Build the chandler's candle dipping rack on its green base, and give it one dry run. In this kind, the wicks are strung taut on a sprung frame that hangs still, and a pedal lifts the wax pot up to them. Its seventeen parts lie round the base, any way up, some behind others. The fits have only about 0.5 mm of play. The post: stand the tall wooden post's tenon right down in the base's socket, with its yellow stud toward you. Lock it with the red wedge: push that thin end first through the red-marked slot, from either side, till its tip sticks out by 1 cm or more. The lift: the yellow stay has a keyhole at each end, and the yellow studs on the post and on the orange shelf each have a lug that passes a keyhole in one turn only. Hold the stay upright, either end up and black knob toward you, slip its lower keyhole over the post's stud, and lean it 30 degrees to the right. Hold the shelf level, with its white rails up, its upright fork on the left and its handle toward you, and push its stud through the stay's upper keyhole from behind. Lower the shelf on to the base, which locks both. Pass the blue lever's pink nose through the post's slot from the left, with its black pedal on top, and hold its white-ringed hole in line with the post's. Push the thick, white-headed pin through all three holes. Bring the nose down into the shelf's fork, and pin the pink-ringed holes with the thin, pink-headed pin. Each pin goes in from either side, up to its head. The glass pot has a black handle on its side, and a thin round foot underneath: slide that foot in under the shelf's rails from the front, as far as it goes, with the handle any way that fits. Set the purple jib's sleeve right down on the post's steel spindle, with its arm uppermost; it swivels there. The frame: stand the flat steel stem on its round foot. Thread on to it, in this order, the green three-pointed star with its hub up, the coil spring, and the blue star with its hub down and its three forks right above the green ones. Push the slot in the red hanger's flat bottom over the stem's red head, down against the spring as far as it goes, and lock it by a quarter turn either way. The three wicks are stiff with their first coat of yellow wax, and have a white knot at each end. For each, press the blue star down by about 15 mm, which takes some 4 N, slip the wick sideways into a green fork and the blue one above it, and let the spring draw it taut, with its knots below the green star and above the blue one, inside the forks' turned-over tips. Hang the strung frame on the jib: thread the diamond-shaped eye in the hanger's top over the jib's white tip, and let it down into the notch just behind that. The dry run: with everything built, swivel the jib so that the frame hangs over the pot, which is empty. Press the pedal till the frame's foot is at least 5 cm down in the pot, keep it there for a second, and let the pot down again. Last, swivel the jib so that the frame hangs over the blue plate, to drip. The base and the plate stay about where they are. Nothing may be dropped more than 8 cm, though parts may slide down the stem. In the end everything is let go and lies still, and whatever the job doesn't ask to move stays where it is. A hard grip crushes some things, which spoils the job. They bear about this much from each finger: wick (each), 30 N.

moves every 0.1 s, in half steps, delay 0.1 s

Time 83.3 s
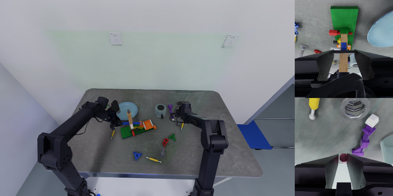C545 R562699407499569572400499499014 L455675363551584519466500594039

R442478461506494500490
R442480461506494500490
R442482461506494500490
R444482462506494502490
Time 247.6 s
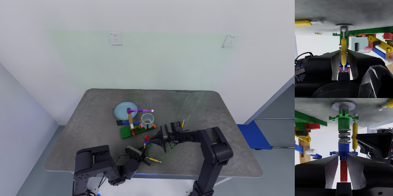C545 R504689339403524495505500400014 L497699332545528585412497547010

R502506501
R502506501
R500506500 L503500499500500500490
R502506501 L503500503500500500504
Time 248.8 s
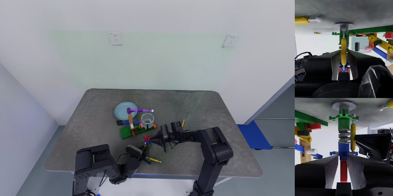C545 R504689340403524496504500400014 L498698334545527585412497547010

R501506498 L504502500
R499506497 L503502499500502500490
R499506497
R499506497 L503502499500502500504
R499506497
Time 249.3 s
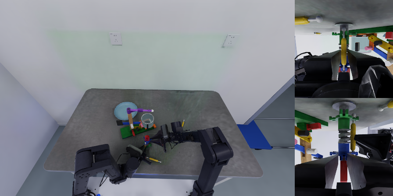C545 R504689340403524496504500400014 L498698334545527585412497547010

R499506497
R499506497
R499506497
R499502497 L500500500500500500490
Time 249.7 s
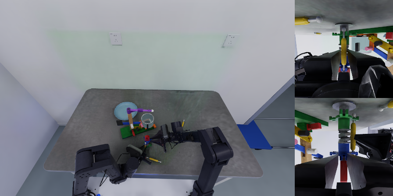C545 R504689340403524496504500400014 L498698334545527585412498548010

R499498497
R498494495 L500498500500500500504
R497492497
R497490497 L499496502
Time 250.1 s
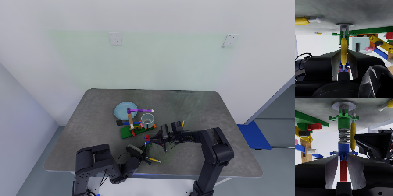C545 R504689340403525497503500400014 L498698334546528585412498548010

R497488497 L498496499
R497488497 L498496499
R495486496 L497496501
R495486496 L497496501
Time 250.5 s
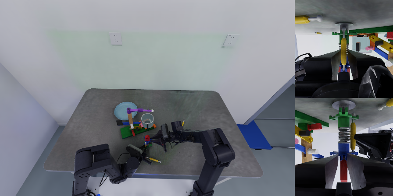C545 R504688340404527497503499400014 L499698334546528585412498548010

R495484496 L497496501
R495486496
R495488496
R495488496
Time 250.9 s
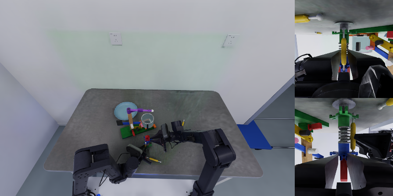C545 R504688340404527497503500400014 L499698334546528584412498548010

R495488496
R497488497
R497492497
R497492497
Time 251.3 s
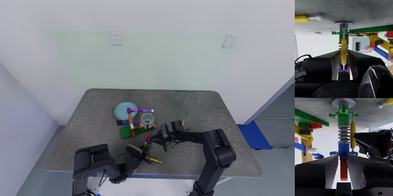C545 R504687340404527497503499400014 L499698334546528585412498548010

R497494497
R497494497
R497496497
R497496497
R497496497
R499496497
R499496497
R499498497
R499498497
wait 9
L500500500500500500514
L499498497500500500508
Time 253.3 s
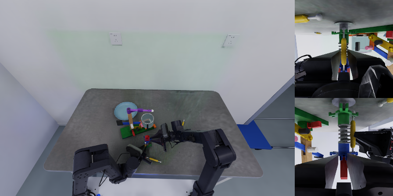C545 R504686340404526496504499400014 L498697334545528585412498548011

hold
R508504514505506498490 L494504498
R506504513505504498490 L494508493
R506504513503504497490 L491508490
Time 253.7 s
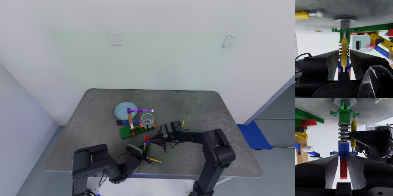C545 R503686338403524494506498400014 L499696334546527585412498548018

R503504510503504497490 L478504468497498503500
R502504507 L466498449494496504500
R502502507503518497490 L458478452482492513500
R500502504501534498490 L455462466471488519500
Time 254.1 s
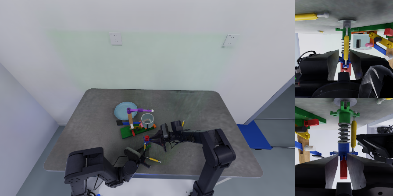C545 R504686339403524496504499400014 L496694328547529584413499549018

R499500508499528497490 L461480483476488519500
R498498512496532499490 L463492501470488523511
R498498506498538499490 L465480519465486525511
R496496505500544500490 L465454531461482519508
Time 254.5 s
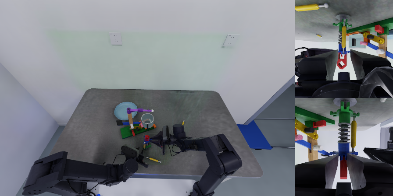C545 R504686339404525511489499401014 L492687325540543581411499545022

R497494507497544501490 L456464531460484521500
R499494508497534501490 L461484519470488518500
R498494506499532502490 L461480517471488515500
R497496503499534502490 L459470523469486514500
